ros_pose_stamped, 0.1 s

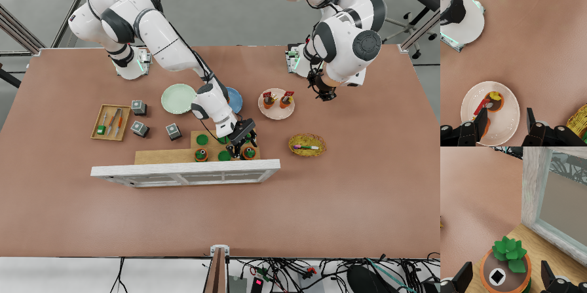R 568 144 117, 52 53 -67, 71 -70 0, 86. L 328 420 242, -29 11 -95, 83 53 -19, 54. Camera 823 26 935, -33 -2 -94, 0 100 -2
right_pose: {position: {x: 0.5682, y: 0.1436, z: 0.1166}, orientation: {x: -0.843, y: -0.354, z: -0.373, w: 0.157}}
right_gripper: {position: 0.0860}
left_pose: {position: {x: 0.3276, y: 0.4195, z: 0.2419}, orientation: {x: -0.484, y: -0.860, z: 0.023, w: 0.158}}
left_gripper: {position: 0.0539}

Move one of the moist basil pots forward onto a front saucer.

right_pose: {position: {x: 0.5665, y: 0.1421, z: 0.1175}, orientation: {x: -0.844, y: -0.353, z: -0.373, w: 0.157}}
left_pose: {position: {x: 0.3276, y: 0.4195, z: 0.2420}, orientation: {x: -0.484, y: -0.860, z: 0.023, w: 0.158}}
left_gripper: {position: 0.0541}
